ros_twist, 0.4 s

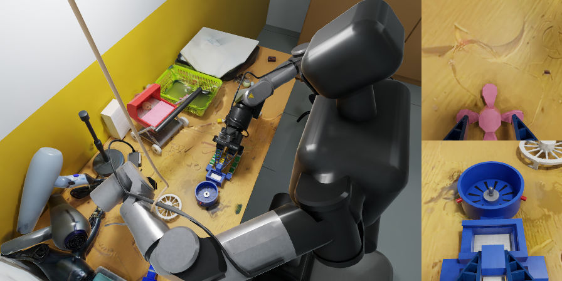R 308 23 47, -1 82 -57, 100 1 0, 18. L 510 230 42, 25 -34 -91, -80 -59 0, 36. Camera 118 469 866, 27 -53 -81, -89 -45 0

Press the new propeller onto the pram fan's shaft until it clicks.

right_twist: {linear: {x: 0.000, y: 0.000, z: 0.000}, angular: {x: 0.00, y: 0.00, z: 0.00}}
right_gripper: {position: 0.000}
left_twist: {linear: {x: 0.001, y: -0.002, z: -0.015}, angular: {x: 0.00, y: 0.00, z: 0.00}}
left_gripper: {position: 0.036}
